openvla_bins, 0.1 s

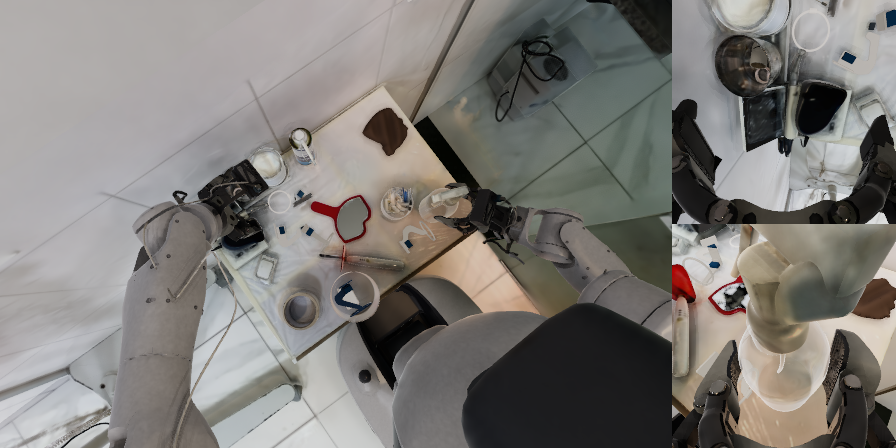R 245 -50 867, -89 -30 35, 35 -93 10, 71. L -211 -38 812, 16 -26 95, 62 78 10, 120. Camera 995, 0 -11 -99

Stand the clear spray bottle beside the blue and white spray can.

128 128 126 128 128 128 106 128 128 128 128 128 128 254
